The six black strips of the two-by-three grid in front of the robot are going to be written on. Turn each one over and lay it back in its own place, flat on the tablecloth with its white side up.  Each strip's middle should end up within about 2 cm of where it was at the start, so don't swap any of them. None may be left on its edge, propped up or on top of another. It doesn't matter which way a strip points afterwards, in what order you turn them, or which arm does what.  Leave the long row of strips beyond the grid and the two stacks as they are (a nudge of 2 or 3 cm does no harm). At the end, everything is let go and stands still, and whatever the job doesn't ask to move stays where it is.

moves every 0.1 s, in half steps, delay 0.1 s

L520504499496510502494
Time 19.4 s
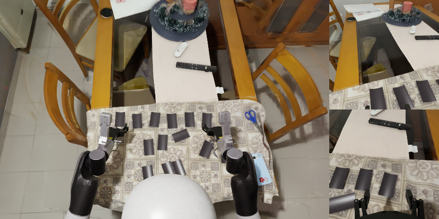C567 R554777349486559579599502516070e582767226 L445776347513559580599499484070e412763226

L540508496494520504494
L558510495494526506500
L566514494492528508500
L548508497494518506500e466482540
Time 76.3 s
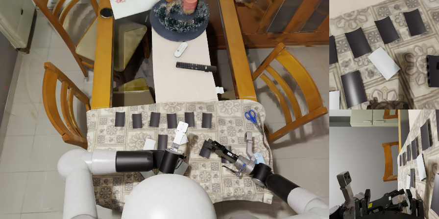C567 R547781326415500553500600500068e624719248 L511798319513593534595498468063e424731292

L473486546498486500500e489462517
L474488544496486500500e491456519
L467490552494484502500
L473492546496486500500
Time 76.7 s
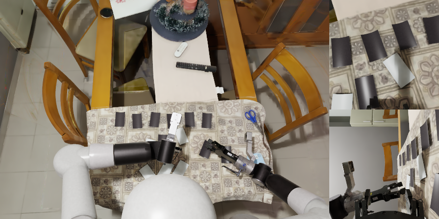C567 R547781326415500553500600500068e624719248 L504797328507595531598499479063e423726294

L480494537498488500500
L482496533496488500500
L484494531496488498500e500478508
L490494527498490498500e501478510
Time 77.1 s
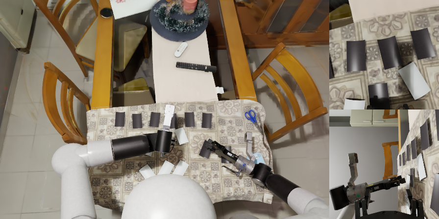C567 R547781326415500553500600500068e624719247 L500798334505596528599499487063e422724295

Re501506490 L489494525500492500500
Re501508488 L495496516498494500500
L497498512498494500500
L497498514500494498500
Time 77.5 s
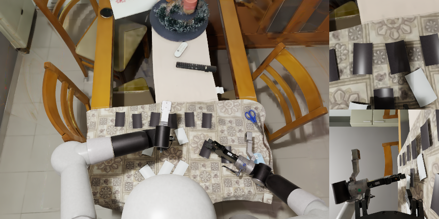C567 R547782326415500553500600500068e625720246 L497799337502596527600501491063e423722296

L497498514498492498500
L497500514498492498500
L501498510
L504496504
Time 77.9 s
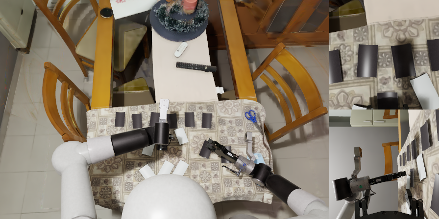C567 R548781326415500553500600500068e625720246 L496800339500597526600501495063e423722296

L506494504
L506494504
L506494504
L504494502
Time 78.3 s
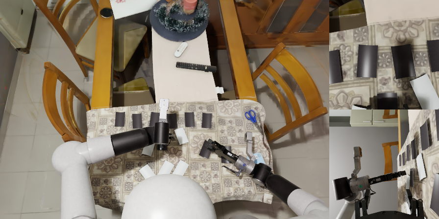C567 R548781326415500553500600500068e625720246 L496800339501597526600500495063e423722296

L502496500
hold
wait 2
L500514506
L501530510
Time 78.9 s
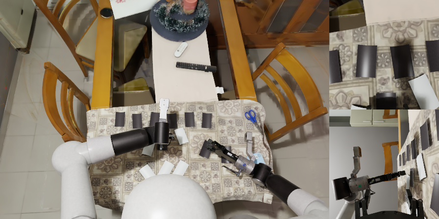C567 R547781326415500553500600500068e625720246 L497799340502597526600499496063e423723296

L498544504
L498546500
L498536498
L498526496
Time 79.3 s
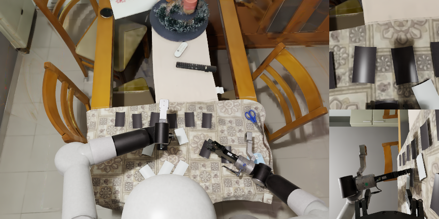C567 R547781326415500553500600500068e625720246 L497807341502597526600499496063e425725295

L498516496498502502479
L498510496498502502479e502516494
L500506496500500500486e502514494
L502506496500500500495
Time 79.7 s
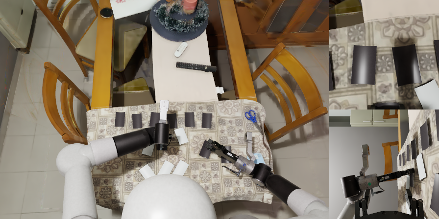C567 R547781326415500553500600500068e625720246 L496808341501597526600500495047e425726295

L500506496500500500495
L500506496500500500495
L500492496500500492506
L500478496499500484500
L496468500499498474500
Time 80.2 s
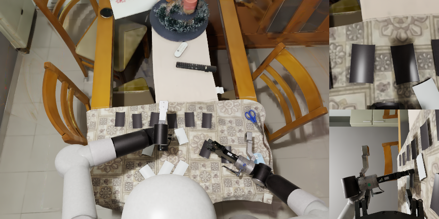C567 R547781326415500553500600500068e625720246 L497807340507596525600494495047e421727293

L498468502500498466500
L492470502500498464500e431520456
L492472500498498464500e437528450
Re499506490 L492476498498496462500
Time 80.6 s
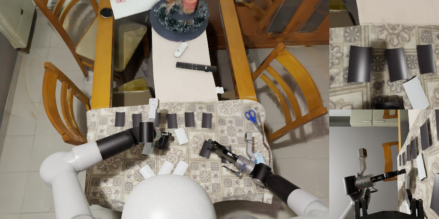C567 R547781326415500553500600500068e625720246 L498800340533591524594467496047e409728286

Re499506490 L492476500500496464500
L488478501500498464500
L490478501500498464500e459520450
R488496503 L486480501498496466500e467524450
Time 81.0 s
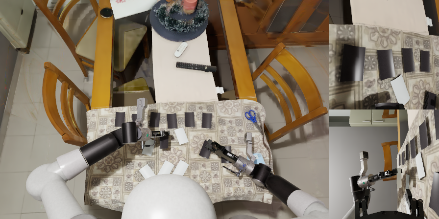C567 R547782326415500553500600500068e624721245 L498794340557579525582442496047e399731277

R474498503 L492482498498498464500
R450500501 L490484501498498464500
R436498502 L486486501498496466500
R426496500 L486488503498496468500
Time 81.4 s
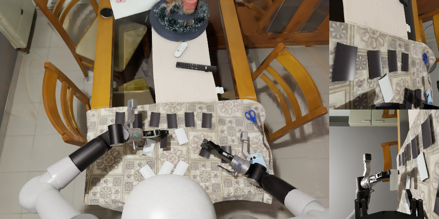C567 R539782327415501553501600500068e623723246 L498789340576560524562422498047e394734269

R426496502 L488490501498498468500
R450494501e490528495 L490496503499498480500e499520476
R450494503e488532493 L492498502499498480500e503522478
R438502502 L498488500500498470500
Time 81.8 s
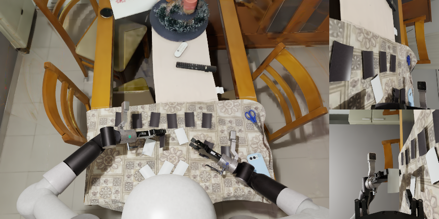C567 R527782328415501553501600500068e621728248 L497786340587543524545411498047e392736265

R450498499 L494498500499498480500
R450496503 L494498500499498480500
R438498508 L498488502500498470500
R448492503 L496498500499498480500
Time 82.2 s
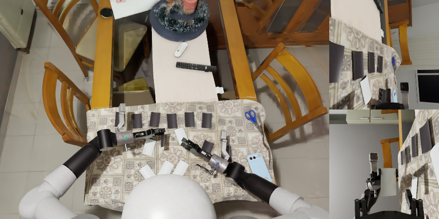C567 R515782328415501553501600500068e618734249 L496784340594525525526403499047e393740263

R454494505e482534495 L500500500499498482500
R452500507e478538495 L502492502499500476500
R452498505 L502500500497500478500
R474498503 L500502502499498490500
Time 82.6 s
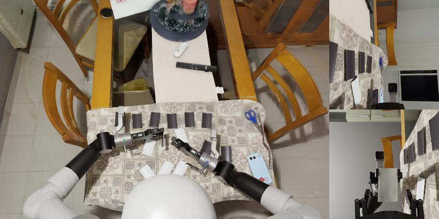C567 R505782329415500553500600500068e614740250 L497782340596510525510401500047e396743262

R480496505 L502504500500498492500
R478498509 L504500502501500488500
R476498509 L504502502499500488500
R482498507e486520493 L504502502500500492500
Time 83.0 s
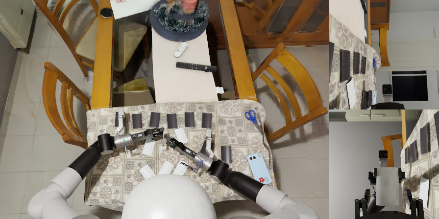C567 R501782330415500553500600500068e611743251 L497782340597502526502400500047e398745262

R488500505e489518489 L502504500500500494500
R490502505 L502504498
R490502505 L502506498
R490500507 L500504498
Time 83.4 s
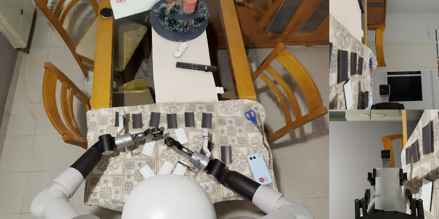C567 R498782331415500552500600500068e609745251 L497782340597499526499400500047e399746263

R494498508
R498498508500500500474
R500498506500500500474
R500500504500502500483e495510490
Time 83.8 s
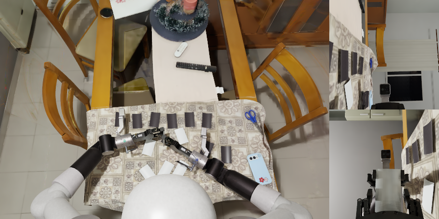C567 R496782331415500552500600500048e608746252 L497782340597499526499400500047e399746263

R500498504e497508488
R502498504
R504498502
R504496502500500500506
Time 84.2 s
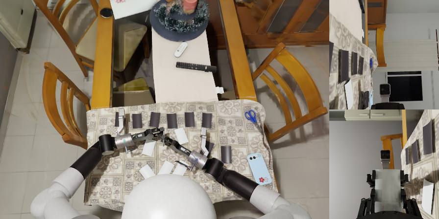C567 R496782332415500552500600500047e608747251 L497782340597500526500400500047e399746263

R504496502
R502498504
R502498504
hold
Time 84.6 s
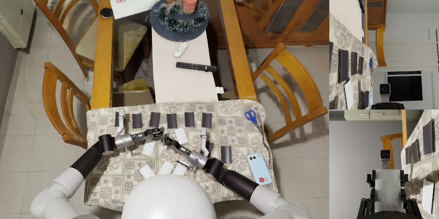C567 R496782331415500552500600500047e608747251 L497782340597500526499400500047e399746263

hold
hold
L500500500500500502522
L498500500500500502522
R504502496502500494500 L484500497500500500515
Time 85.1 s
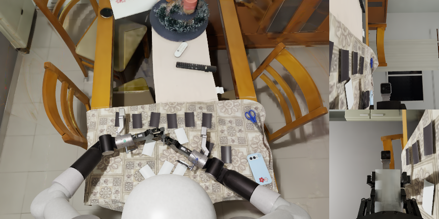C567 R497781332415500553500600500047e608746251 L497783340597501526501400500065e399745262

R506506492501498488500 L474498495
R505508490503496476500 L456500493
R506510492504494466500 L441500491
R504508494506492466500 L433500492
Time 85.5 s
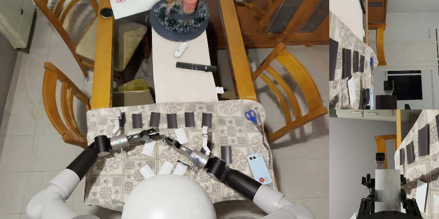C567 R498783331415513551517599502047e611743251 L489782338597500525500400500069e396743260

R502510496506492466500 L434500494
R500514496506494466500 L434500496
R498512496508494465500e502492508 L434500496
R496514496506494464500 L434500496
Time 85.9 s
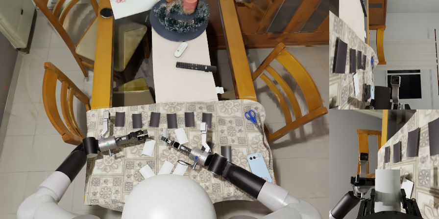C567 R499787331419533549542590508047e613739254 L476782336597500525500400500069e391740257

R494512498506492466500 L434502496
R492510498506492466500 L440502495
R492514498506492466500 L448500499
R490512497506492468500 L462498500
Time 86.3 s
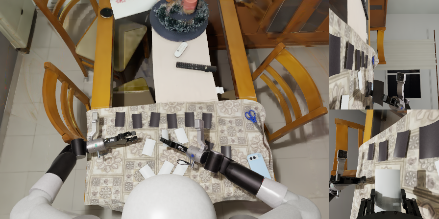C567 R499790332429552547564576513047e611739258 L464783334597500525500400501069e388737256

R492514496506492466500 L474498503
R490514497506492466500 L484498505
R490514499506492466500 L490496509
R490516497506492466500 L494494508
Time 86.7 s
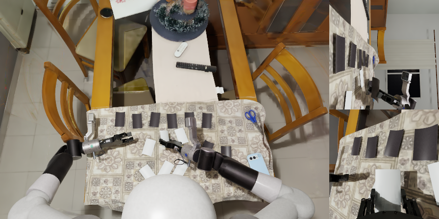C567 R499794332443567547581556518047e607740264 L461783334597500525500400501069e387736255

R490516497506492466500e464518530 L494494508
R490518497504492466500e460520530 L494494508
R492518498504492466500 L494494508
R494520498506492466500 L496494506
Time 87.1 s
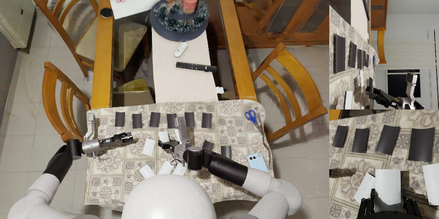C567 R499798332460579547592532524047e599742271 L461783334597500525500400501069e387736255

R492522498506492466500 L496494506
R492524498506492468500 L496494506
R492522498506494472500 L498496506
R496514496503496482500 L498496506
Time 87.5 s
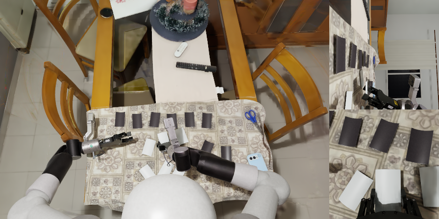C567 R498802333476583550595511528047e592744277 L461783334597500525500400501069e387736255

R494512496501496490500 L498496504
R500516500501498490500
R500518498501496490500
R500512498500496492500
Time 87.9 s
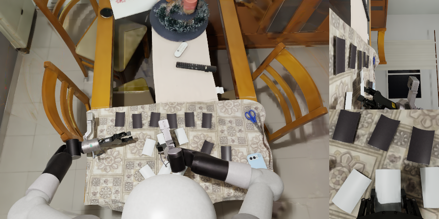C567 R498805332482584551595502530047e587745279 L461783334597500525500400501069e387736256

R500512498
R500514498
R500512496502500498514e499490510
R500508494500500498510e499488512
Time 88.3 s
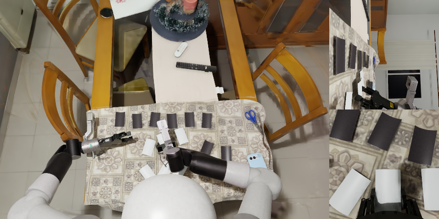C567 R498807332484585550595501530050e586745280 L461783334597500525500400501069e387736256

R500502500500498498506
hold
R502504496
R502504496
